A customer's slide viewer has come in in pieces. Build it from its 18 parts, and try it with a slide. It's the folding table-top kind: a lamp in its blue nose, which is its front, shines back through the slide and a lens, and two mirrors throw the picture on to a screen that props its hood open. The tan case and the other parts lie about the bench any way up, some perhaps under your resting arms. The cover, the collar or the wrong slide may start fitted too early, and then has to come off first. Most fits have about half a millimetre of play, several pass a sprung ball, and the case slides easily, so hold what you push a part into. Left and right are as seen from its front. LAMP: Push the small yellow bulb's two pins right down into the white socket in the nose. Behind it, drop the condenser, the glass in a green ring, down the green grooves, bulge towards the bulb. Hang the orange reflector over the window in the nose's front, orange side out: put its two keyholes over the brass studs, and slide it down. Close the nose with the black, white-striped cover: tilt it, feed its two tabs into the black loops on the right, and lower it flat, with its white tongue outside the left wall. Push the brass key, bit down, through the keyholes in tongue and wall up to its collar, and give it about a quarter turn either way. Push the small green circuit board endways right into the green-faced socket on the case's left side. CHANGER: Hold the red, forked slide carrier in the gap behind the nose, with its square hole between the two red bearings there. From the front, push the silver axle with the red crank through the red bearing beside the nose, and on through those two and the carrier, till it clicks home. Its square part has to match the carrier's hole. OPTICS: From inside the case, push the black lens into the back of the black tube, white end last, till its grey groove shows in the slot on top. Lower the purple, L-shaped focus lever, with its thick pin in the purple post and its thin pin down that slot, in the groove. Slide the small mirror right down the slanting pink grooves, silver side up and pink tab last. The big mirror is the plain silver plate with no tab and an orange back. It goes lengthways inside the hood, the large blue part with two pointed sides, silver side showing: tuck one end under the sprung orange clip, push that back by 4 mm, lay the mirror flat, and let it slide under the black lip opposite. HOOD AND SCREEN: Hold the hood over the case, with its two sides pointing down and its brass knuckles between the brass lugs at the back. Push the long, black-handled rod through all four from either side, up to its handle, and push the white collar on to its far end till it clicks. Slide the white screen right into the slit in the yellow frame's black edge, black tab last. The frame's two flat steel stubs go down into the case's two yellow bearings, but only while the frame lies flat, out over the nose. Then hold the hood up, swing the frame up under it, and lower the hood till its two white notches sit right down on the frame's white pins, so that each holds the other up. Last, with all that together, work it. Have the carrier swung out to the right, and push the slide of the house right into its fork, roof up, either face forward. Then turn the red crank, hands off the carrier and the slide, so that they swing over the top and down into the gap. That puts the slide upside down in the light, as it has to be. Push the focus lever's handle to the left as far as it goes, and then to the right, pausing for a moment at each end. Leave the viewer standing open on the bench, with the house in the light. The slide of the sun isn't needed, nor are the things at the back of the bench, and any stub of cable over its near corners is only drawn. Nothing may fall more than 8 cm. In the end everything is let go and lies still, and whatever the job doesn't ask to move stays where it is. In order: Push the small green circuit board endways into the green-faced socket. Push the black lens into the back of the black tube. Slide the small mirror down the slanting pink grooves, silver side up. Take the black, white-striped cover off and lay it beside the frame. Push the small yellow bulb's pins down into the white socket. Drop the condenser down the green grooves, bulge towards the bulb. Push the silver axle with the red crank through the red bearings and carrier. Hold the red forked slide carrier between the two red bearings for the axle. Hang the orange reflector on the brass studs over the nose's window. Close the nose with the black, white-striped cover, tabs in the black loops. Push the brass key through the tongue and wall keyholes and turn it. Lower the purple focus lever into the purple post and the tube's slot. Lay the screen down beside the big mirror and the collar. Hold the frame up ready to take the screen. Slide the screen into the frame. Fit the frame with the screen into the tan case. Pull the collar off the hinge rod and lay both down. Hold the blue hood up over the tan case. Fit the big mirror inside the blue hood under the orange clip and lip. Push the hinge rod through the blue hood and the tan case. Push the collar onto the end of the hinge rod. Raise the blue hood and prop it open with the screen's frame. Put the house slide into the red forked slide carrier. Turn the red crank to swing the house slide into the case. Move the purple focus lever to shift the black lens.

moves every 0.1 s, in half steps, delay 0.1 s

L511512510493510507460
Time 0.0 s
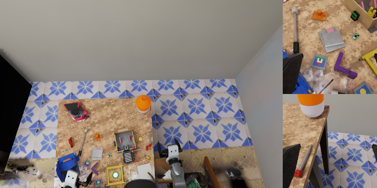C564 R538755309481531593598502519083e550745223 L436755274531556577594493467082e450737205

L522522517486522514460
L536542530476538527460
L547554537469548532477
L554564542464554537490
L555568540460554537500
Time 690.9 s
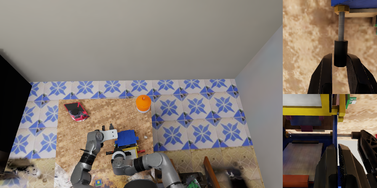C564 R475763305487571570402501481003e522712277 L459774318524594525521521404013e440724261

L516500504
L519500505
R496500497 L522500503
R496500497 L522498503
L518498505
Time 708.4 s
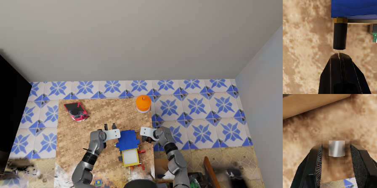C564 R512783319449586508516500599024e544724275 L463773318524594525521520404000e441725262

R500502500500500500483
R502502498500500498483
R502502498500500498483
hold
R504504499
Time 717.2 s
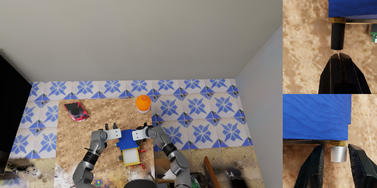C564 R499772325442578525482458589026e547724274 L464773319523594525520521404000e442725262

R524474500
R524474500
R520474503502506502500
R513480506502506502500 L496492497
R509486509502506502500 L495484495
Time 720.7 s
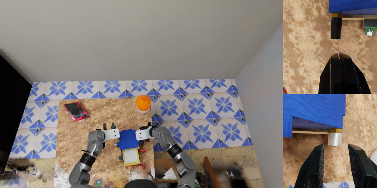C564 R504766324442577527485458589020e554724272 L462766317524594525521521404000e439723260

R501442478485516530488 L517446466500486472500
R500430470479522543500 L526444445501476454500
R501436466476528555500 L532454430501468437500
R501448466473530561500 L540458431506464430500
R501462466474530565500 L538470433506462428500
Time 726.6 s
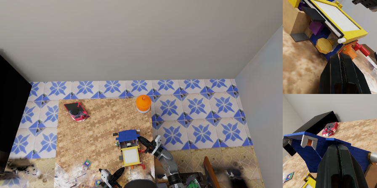C564 R500753313421494561550550570000e549746242 L483775278569514572566448446000e467743208

R501496504 L508464511
R501496504 L505466509
R499496504 L501470508
R501496504 L501470508
R501496504 L501470506502502498500
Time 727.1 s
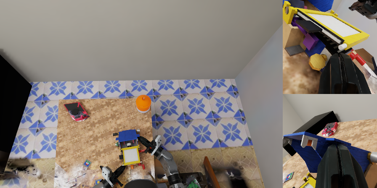C564 R500753313421494561550550570000e549746242 L485770280569514571566449446000e467742207

R501496504 L501472506
R501496504 L501478506
R499496504 L499480506
R499494504 L499484506
R499496504 L499484506
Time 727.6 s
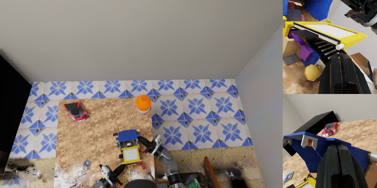C564 R500753313421494561550550570000e549745242 L485766281570513570565448445000e466742206

R499496504 L499484506
R500498502 L499486504
L497490504
L498494502
L498496502
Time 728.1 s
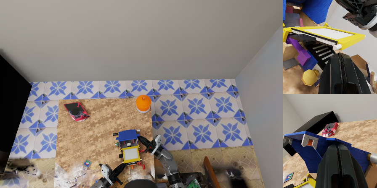C564 R500753313421494561550550570000e549745242 L485764281570513570565448445000e466742206

L498496502
L497496504
L497496504
L498498502
hold
L498498502
L498498502
L498498502
L498498502
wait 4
L499486508
L496474514
L493466519
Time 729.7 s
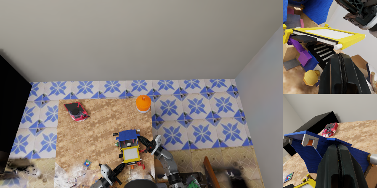C564 R500753313421494561551550570000e549745242 L484762282570514570566448445000e465742207

L492464525
L494466529
L493468531
L493474533
L491476535
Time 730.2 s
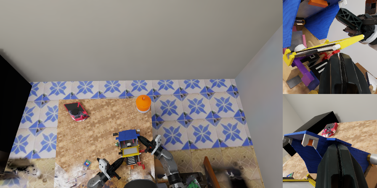C564 R500753313421494561551550570000e549745242 L483755288570513570566449445000e461744211

L493482537
L493486537
L494492525
L493500523
L493500521
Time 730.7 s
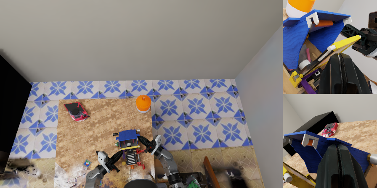C564 R500753313421494561551550570000e549745242 L482751295570513570565449444000e459746218

L493500523
L495500519
L496502514
L496502514
L496502514
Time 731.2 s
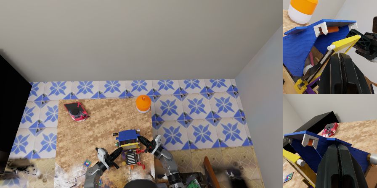C564 R500753313421494561551550570000e549745242 L481751298570514570565448445000e458746222

L496500516
L496502516
L496502514
L497502510
L497500506
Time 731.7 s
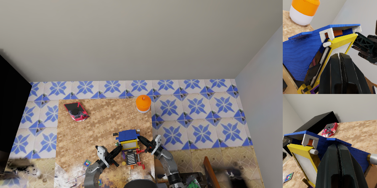C564 R500753313421494561551550570000e549745242 L481751301570513570565448445000e457746224

L497500504
L497500504
L497498504
L497498504
L497498504
L499498504
L499498504
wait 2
L496500485
L492500469
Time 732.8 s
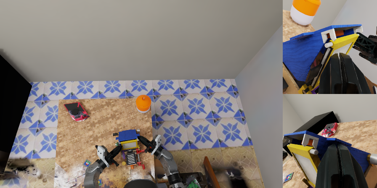C564 R500753313421494561551550570000e549745242 L480751301570514570566448445000e457746224

L489498452
L487492454
L489492466
L492492475
L493494477
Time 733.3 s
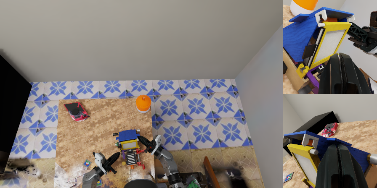C564 R500753313421494561551550570000e549745242 L478751292570514570566447446000e457745216

L495496481
R500502498 L497496492
R499506494 L499498496
R499508490
R500512488
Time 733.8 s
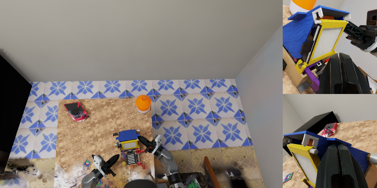C564 R501753313421494561551550570000e549745242 L478751290570514570566448445000e457744214

R499510492
R499510492
R500510488
R499508490
R499510490
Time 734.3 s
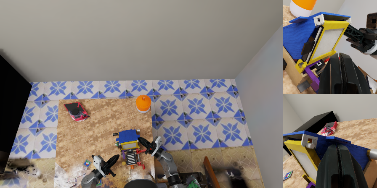C564 R501755312421494561551550570000e548746240 L477751290570514570566448445000e457744214

R499508490
R499508490
R499508492
R499506494
R499504496
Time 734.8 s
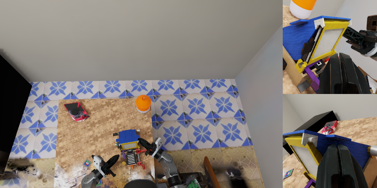C564 R501755311421494561551549571000e548746240 L477751290570514570566448445000e457744214

R499504496
R499504496
R499504496
R499504496
R499504496
R499504496
R499502496
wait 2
